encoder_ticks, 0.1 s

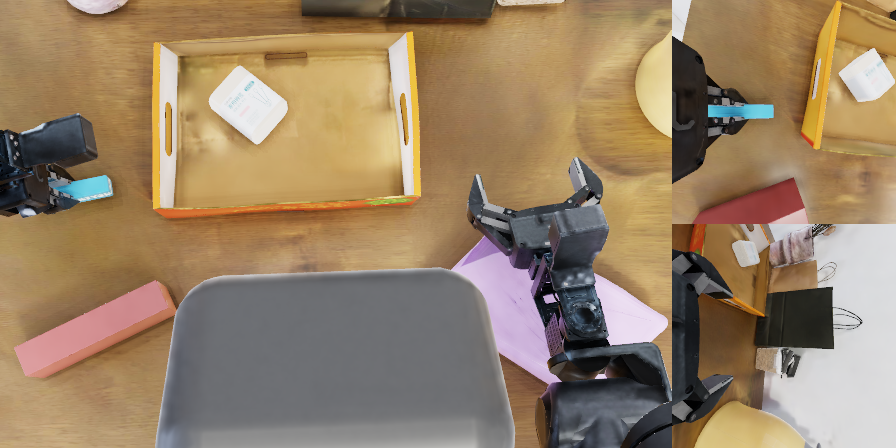R joints 40 -8 0 -118 -5 2 4, 357 -225 149, 95 14 -27, 15 -99 0, 107. L joints -67 66 -111 -95 29 23 -32, 363 336 40, 5 -26 -97, -98 -19 0, 16. Camera 85 -6 1082, 21 -1 -98, -2 -100 0
2498,1955,2047,703,1988,2072,2095,107,1291,2795,786,965,2376,2308,1680,16

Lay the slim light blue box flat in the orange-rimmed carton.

2498,1955,2047,703,1988,2072,2095,107,1262,2826,809,889,2432,2401,1699,10
